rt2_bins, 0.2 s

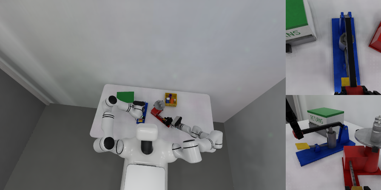R 349 -158 54, 52 64 -57, 78 -63 0, 30. L 329 67 105, 21 -3 -98, -13 -99 0, 32. Camera -170 18 1379, 51 3 -86, 6 -100 0

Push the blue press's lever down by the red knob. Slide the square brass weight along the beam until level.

0 128 128 128 128 128 128 137 127 128 129 128 128 128 148
